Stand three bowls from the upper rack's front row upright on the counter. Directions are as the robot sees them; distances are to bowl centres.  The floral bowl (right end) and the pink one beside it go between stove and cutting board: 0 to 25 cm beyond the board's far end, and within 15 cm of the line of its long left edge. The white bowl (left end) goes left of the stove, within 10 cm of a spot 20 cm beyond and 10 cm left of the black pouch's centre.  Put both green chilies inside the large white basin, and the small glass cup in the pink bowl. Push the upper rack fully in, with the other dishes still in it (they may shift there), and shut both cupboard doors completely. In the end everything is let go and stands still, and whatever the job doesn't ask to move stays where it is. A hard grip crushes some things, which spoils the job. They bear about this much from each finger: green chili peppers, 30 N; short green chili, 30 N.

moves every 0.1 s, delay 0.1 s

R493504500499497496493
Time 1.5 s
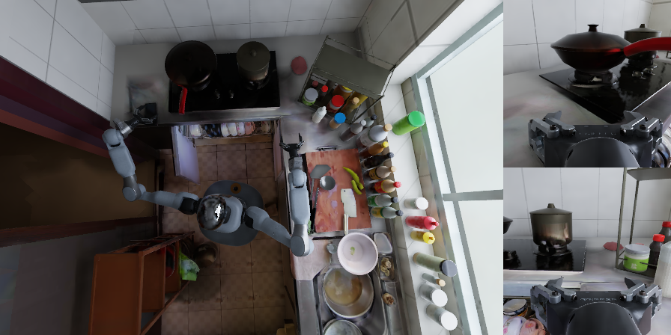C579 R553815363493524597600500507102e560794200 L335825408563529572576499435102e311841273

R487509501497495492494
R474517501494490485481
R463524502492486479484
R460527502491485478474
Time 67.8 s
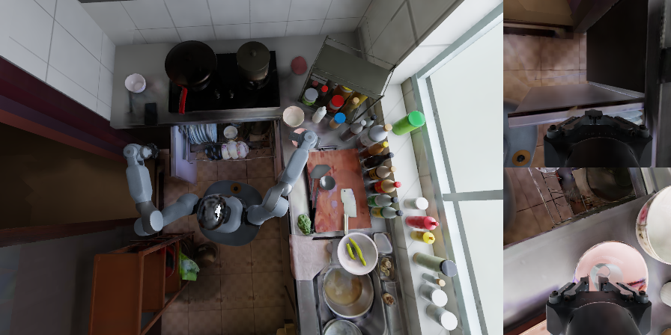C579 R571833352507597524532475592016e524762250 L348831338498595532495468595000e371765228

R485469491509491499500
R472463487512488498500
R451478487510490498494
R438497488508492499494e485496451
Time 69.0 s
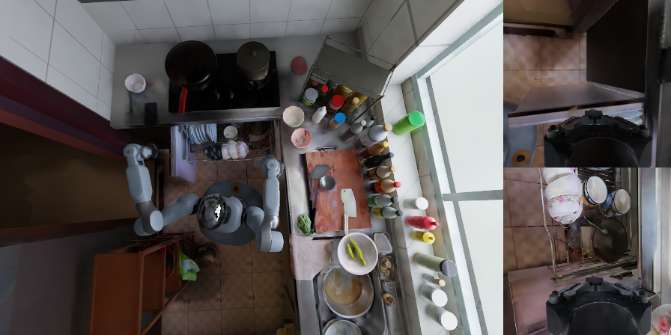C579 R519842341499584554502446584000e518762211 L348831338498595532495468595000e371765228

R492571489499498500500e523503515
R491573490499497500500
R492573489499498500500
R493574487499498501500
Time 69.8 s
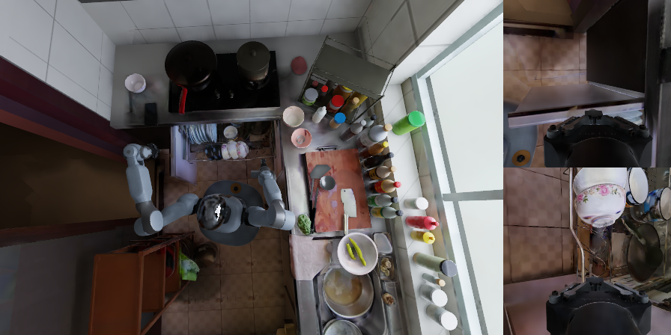C579 R513894339496580559496441580000e532764238 L348831338498595532495468595000e371765228

R498546504
R498533503
R500516503
R501507501
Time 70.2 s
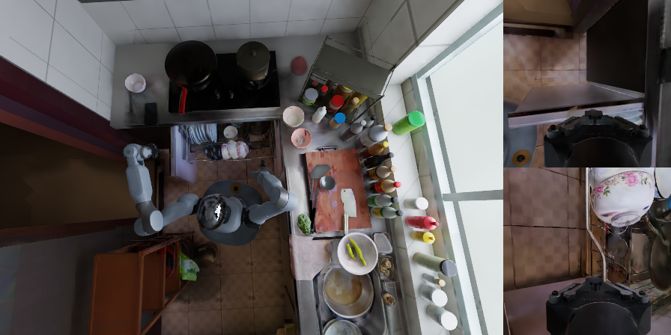C579 R512910340496582558497442582000e537770258 L348831338498595532495468595000e371765228

R501501502
hold
hold
R502501501
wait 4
R500500507
R499500514
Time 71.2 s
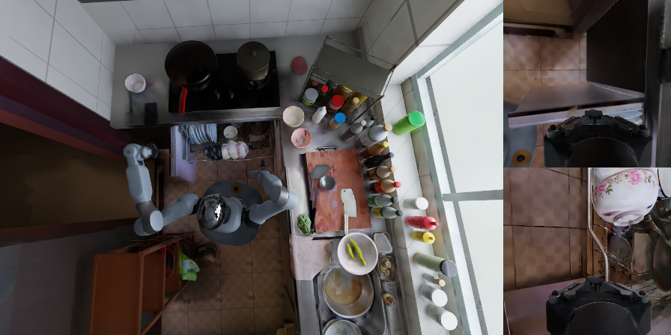C579 R512911341496582557496442582000e537771260 L348831338498595532495468595000e371765228

R499500524
R498500531 Le491503499
R497499540502500501500 Le490504499
R497494553505499501500
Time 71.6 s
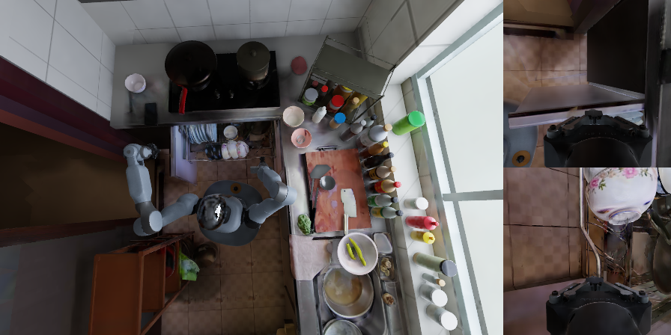C579 R512913349497583555497445583000e536773266 L348831338498595532495468595000e370766228

R497492560506499500500
R498491561506500500500
R497493558506500500500
R497495554505500500500e502517524
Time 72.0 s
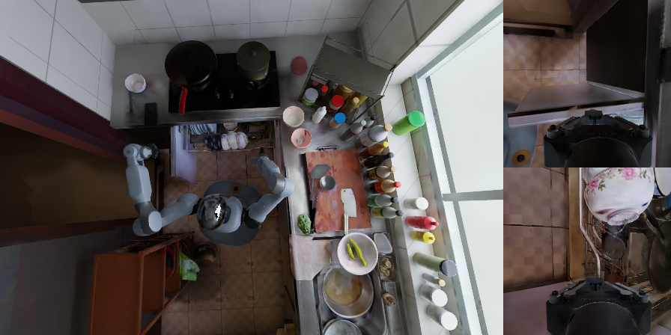C579 R511912369496580560496440580000e535777277 L348831338498595532496468595000e369766228

R496497552504500500500e504519523
R496497551504500501500 Le493503500
R497497552504500501500 Le493503500
R497496553504500500500
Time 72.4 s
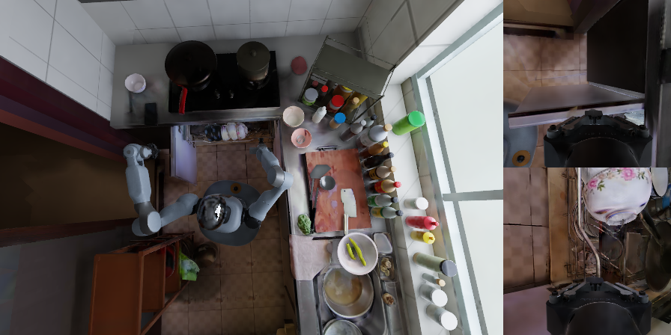C579 R510912388496578563497437578000e534784286 L348831338498595532495468595000e368767227

R497495553504500500500 L500510496
R496495553504500501500e502525521 L501521492
R497495549504500501500e505526519 L501542484
R496495546504500501500 L501557480
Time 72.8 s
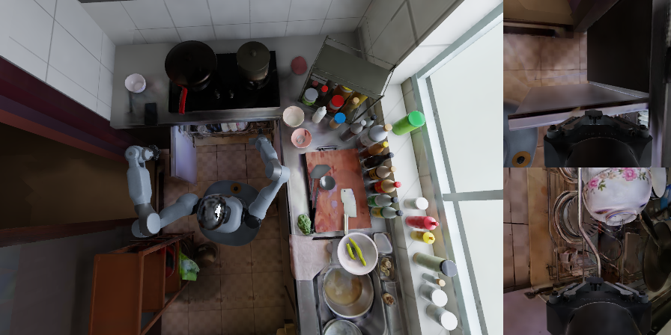C579 R509912407496576565496435576000e532792295 L348837337498594533496467594000e367768225

R497496536503500501500 L503563481
R497496529 L504561487
R498497520e505514507 L503548492
R498498515e508514505 L502535495e483507502
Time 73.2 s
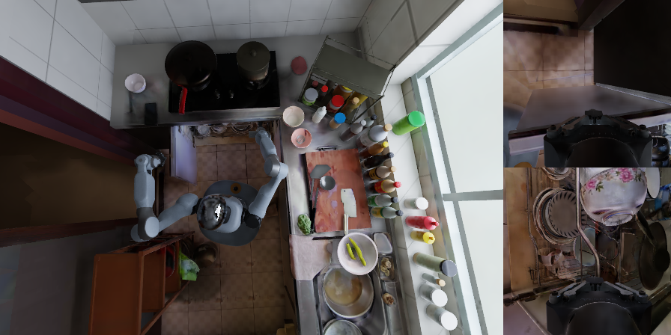C579 R508911420496574567496432574000e531799301 L349859332498594533496467594000e364771221

R498499508 L500517498e486506501
R500497506 L502506499
R500495504
R500495504
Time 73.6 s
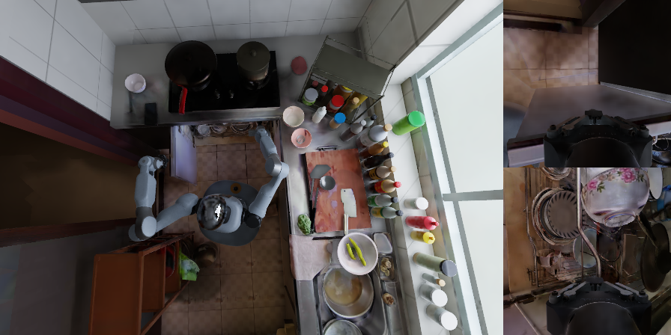C579 R508912422495574567497433574000e533802302 L349866331498595532495468595000e361772221

R500495504
R500494504
R500495504
R500495504
R500495503
R500495503
R500496503
R500496503
R500496503
R500496503
R500496503
R500496503
R500496503
R501493494 L510500500
R501491485 L520501500
R501487463500500499500 L540502500
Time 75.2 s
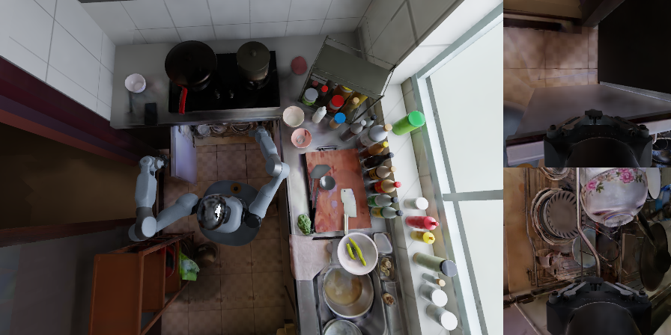C579 R508910421495573568497432573000e534800300 L351866331498595532495468595000e361772221

R501487444498499497500 L558503500
R499487431493497495500 L566504503501502500500e507495505
R498485429491496493500e506463458 L565504507503502501500e502496508
R499479431492496491500e500462456 L564504515507502501500
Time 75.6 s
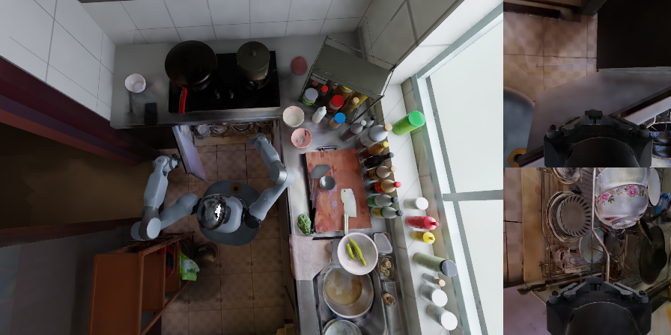C579 R509902402498575566492434574000e538788288 L373866333498594534494465594000e366769223

R499480430492496491500 L563505519508502501500
R499480430491496490506 L558505525508502501500
R501479431491496490506 L556505531509502502500e505486542
R504479431491495489509 L552505537509501502500e508486551
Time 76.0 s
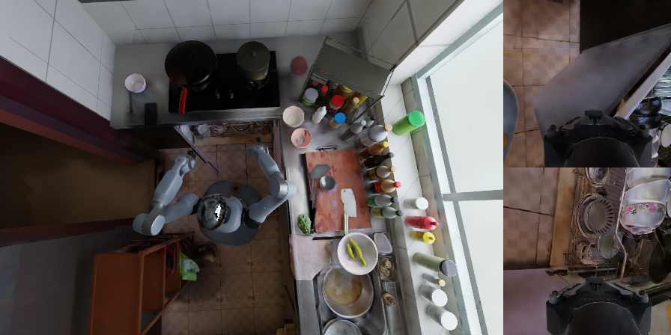C579 R508891377505581559480443580000e536774269 L398867344497588547494453588000e370765232

R507481430490495488508 L551505540509502501500
R511483431489495486521 L544503545509502501500
R514484432488495485517 L537504546508501501500
R519486432487494484536 L529503546507500500500
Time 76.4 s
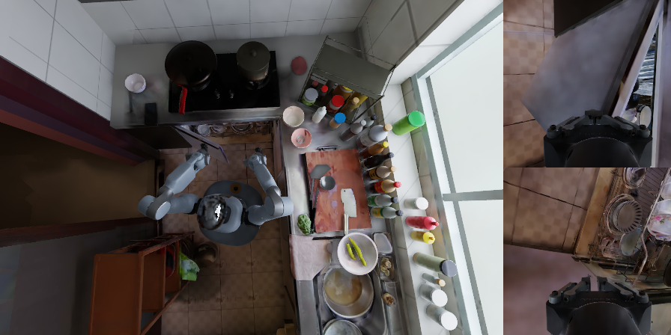C579 R511882352515586549465458584016e529764248 L416868361497581559496441581000e377760252

R524487432487493482528 L525503544506501500500e514501548
R528490435486494481540 L519503540506501500500e507504544
R530493437485494481535e490499462 L516503537505500500500
R524497453489496486535e501503474 L511502532504500500500
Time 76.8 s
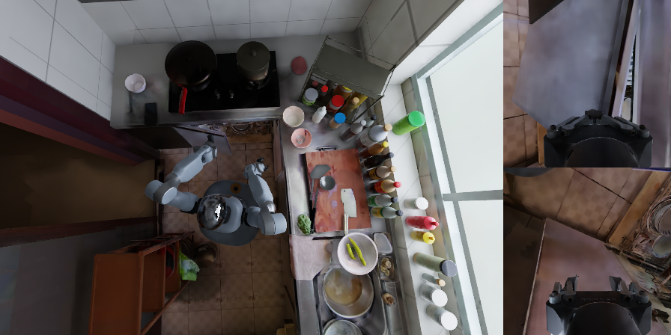C579 R523875325537586534447489584068e521760228 L425869380496574567497433574000e384760270

R513501467493497492521 L509501530504500500500
R507503480495499496510 L506501526503500500500e500507525
R504504488497501499500 L504501523502500500500e497507523
R503505491e512503502 L503501519
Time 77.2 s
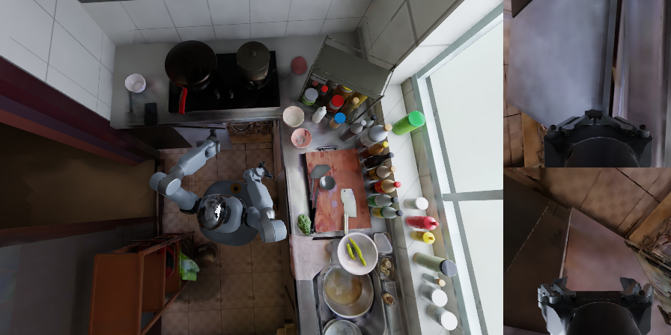C579 R525874319541585532444496583089e521760222 L428870390496571570497430571000e386762279

R503505491e514504503 L502500518501500500500
R501506492 L501500515
R502506492 L500500513
R502505494 L500500508e497503508
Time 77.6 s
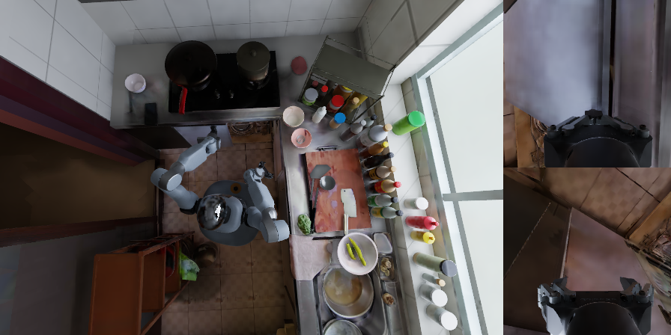C579 R525874318541585532444496583089e524761223 L429870396496570571497429570000e386763284

R501503496 L500500504e496502505
R501502497 L500499502
L501499502
hold
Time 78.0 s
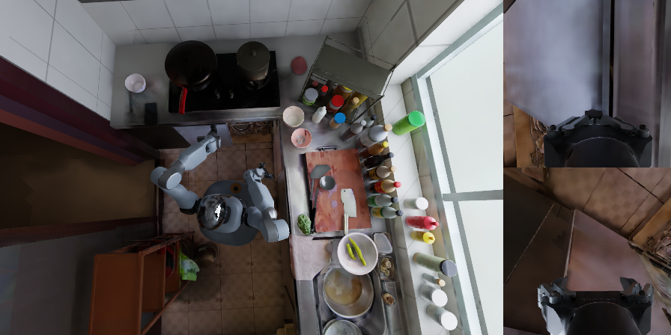C579 R526875317542586530445498583089e524761223 L428870397496571571497429571000e386764285

hold
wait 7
R506504501 L498497492
R513508501 L497494483
R520514500 L490490466501500500514
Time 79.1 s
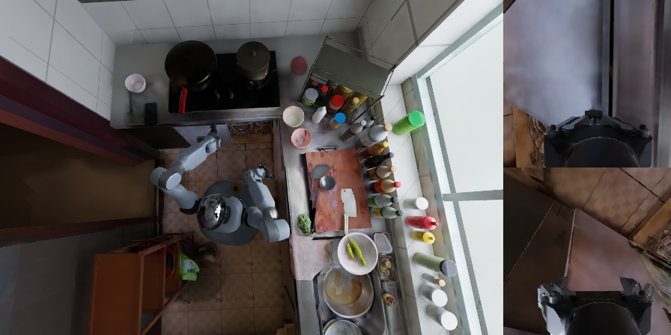C579 R528876317542586530444498583089e525761223 L428869396496570571497429570000e384763283

R525517499 L483489454500500500513
R525516498 L470485450499500500540
R524514498 L460482453499500500540
R522510500 L455481456500499500540e474502427
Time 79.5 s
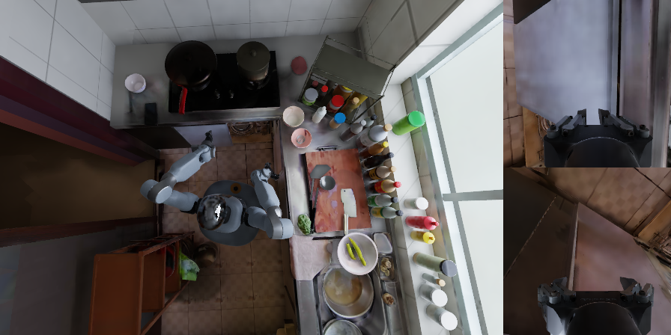C579 R537881318542585530444498583089e530763225 L420862379497570572497428570029e375761265

R521508500 L455481458500499500540e481507424
R513504508 L464485469500499500540
R505501515 L477491479500499499538
R501499517 L490498489499500500524
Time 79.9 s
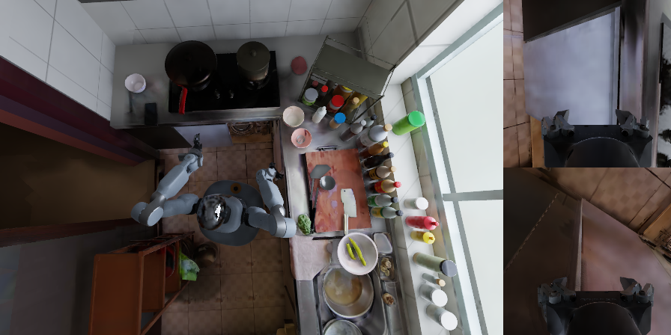C579 R544884319542586529445498583089e533764227 L404855365496569572497428569084e367764241

R500499516 L497502495499500500511e505500492
R500499510 L500503498e507498496
R500499505 L499502498
R499498504 L499502498
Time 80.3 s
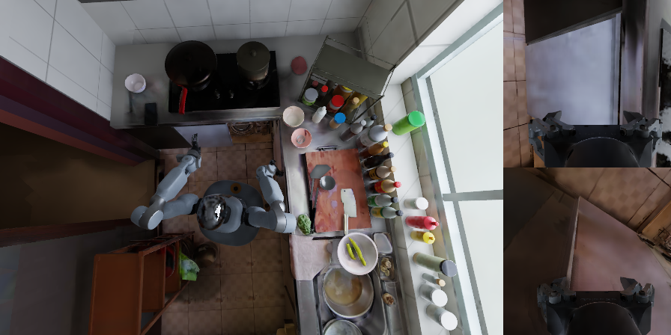C579 R544885323542586529445499583090e533764232 L403854364496570572497428570102e367764238

R499498504 L499503498
R499498504 L500502498
R499498504 L500502498
R499498504 L500501499
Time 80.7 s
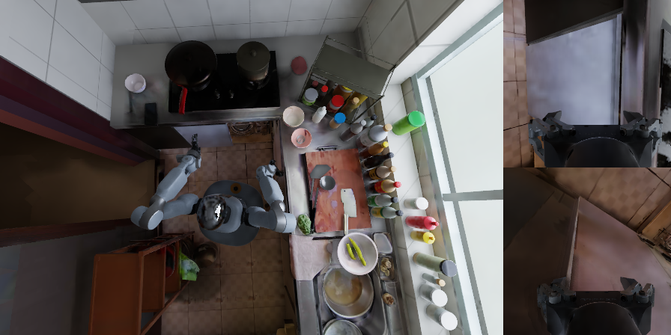C579 R544885323542586529445499583090e533764232 L403855364496570571497428570102e367764237

R500498504
R500498503
R500498503
R500498503
R500498503
R500498503
R500498503
R500498503
R500498503
R500498503
R490498504
R480498506
R461498510
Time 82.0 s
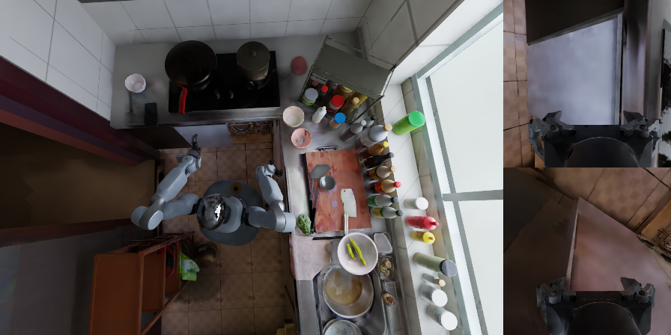C579 R542885323542586528446499584091e531763234 L403855363496570571497429570102e367764237

R446498514
R435498519501496499500
R434497521501497499500
R434498521501494499500e480500538
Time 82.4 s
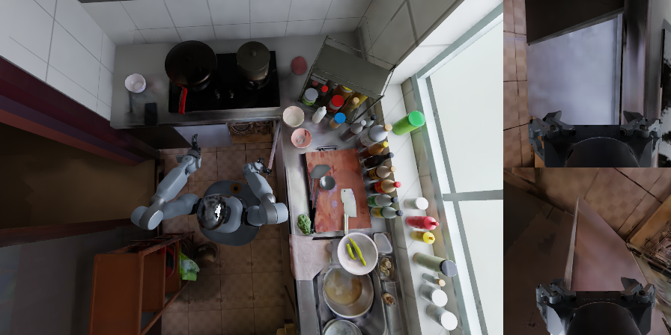C579 R520885328542586529446498584091e522761244 L403855363496570571497429570102e367764237

R436500520501491499500e484503537
R435502520502485499494
R436502520504480497494
R440502524505477496488
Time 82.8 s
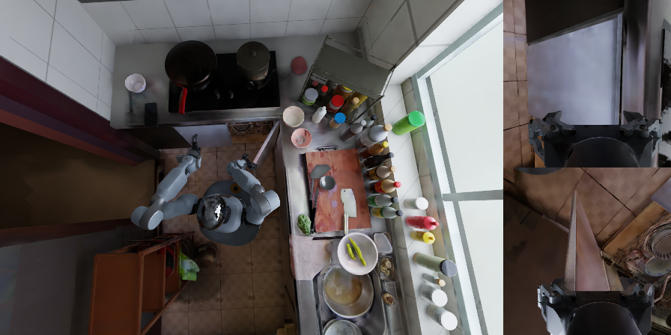C579 R490883339536583542429495571086e513761258 L403855363496570571497429570102e367764237

R443502527504476496489e491509530
R447503534504475497488e500512534
R449505538504475498491
R458505542505476497488
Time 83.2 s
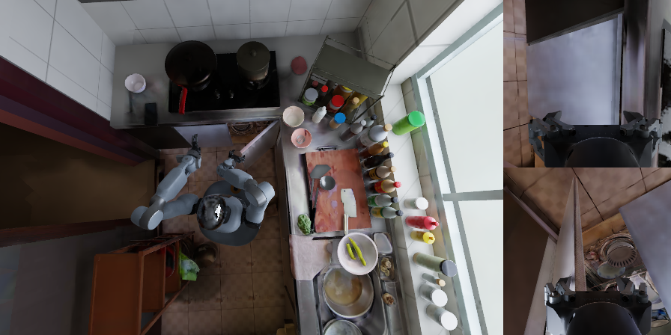C579 R469883351523578559410494543074e508764268 L403855363496570571497429570102e367764237

R467505545505477496491e503515530
R478505545504479497489e513518531
R483507543502481498492
R492506541503485497491
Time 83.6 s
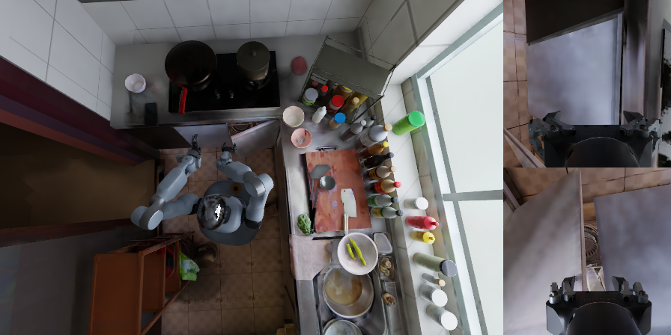C579 R452883370502572570400495507061e508769278 L403855363496570571497429570102e367764237

R497505540503487498494e518520524
R500506534502488498494e524522524
R502506531501491499500
R503505526501494498500
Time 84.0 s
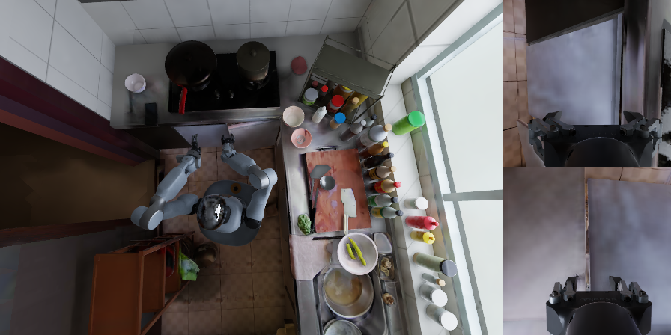C579 R448883385488568572401498485053e513776286 L403855363496570571497429570102e367764237

R505504523501497499500e517519516
R504504518e521522517
R504505515499500500500
R502504512
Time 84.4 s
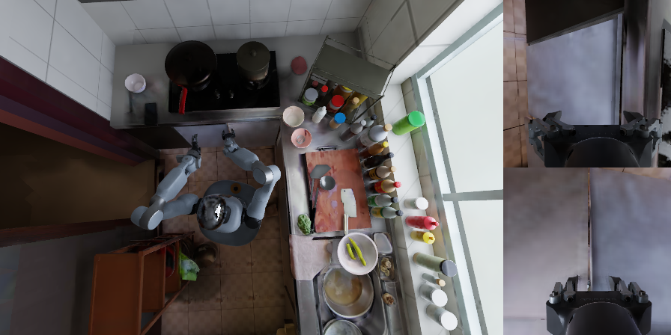C579 R447884394484567573402499479052e518782292 L403855363496570571497429570102e367764237

R503503510e513516511
R504504505e514514509
R504502503
R506499503
